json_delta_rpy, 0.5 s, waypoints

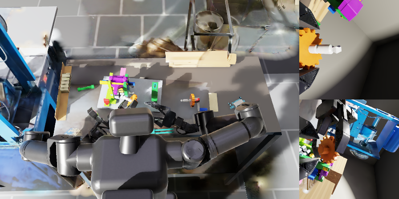R 313 -50 157, 44 89 12, 80 -45 39, 39. L 347 -2 184, 61 -71 36, -72 -28 64, 74. Camera -323 -65 1276, 52 -1 -85, -2 -100 0

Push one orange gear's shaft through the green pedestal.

{"right": {"position": {"x": 21.0, "y": 39.3, "z": 9.1}, "rotation": {"roll": 0.1, "pitch": 0.1, "yaw": 0.1}, "grip": 0.39}, "left": {"position": {"x": 0.3, "y": 0.1, "z": -0.1}, "rotation": {"roll": 0.2, "pitch": 0.0, "yaw": 0.0}, "grip": 0.58}}
